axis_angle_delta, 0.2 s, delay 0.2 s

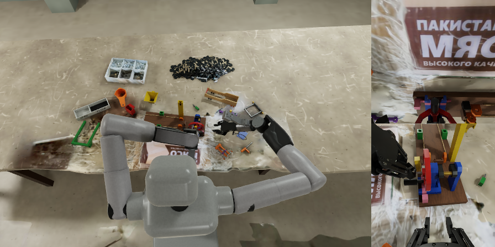R 429 -209 64, 28 75 -60, 95 -30 6, 27. L 403 -93 78, 55 -15 -82, 18 98 -6, 14. Camera -122 -22 1145, 48 -1 -88, -5 -100 -1

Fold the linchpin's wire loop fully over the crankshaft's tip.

right position: 0.0 0.0 0.0; gripper: 2.7
left position: 0.7 -0.1 -0.3; rotation: -0.26 -0.96 -0.09 0.2; gripper: 1.3
